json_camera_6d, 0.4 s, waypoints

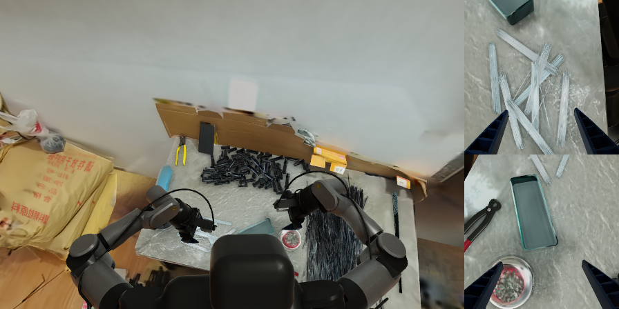R 201 254 1225, -48 51 71, -19 -85 48, 93. L -132 312 1213, 38 54 75, -25 84 -48, 74. Camera 1313, 2 -49 -87
{"right": {"position": [0.201, 0.254, 1.225], "rotation": [-0.855, -0.100, -0.509, -0.188, -0.854, 0.485], "gripper": 0.093}, "left": {"position": [-0.132, 0.312, 1.213], "rotation": [0.888, 0.007, -0.460, -0.254, 0.841, -0.477], "gripper": 0.074}}

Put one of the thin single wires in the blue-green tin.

{"right": {"position": [0.255, 0.221, 1.212], "rotation": [-0.827, -0.223, -0.516, -0.071, -0.869, 0.490], "gripper": 0.098}, "left": {"position": [-0.125, 0.322, 1.223], "rotation": [0.827, 0.151, -0.541, -0.434, 0.783, -0.445], "gripper": 0.054}}
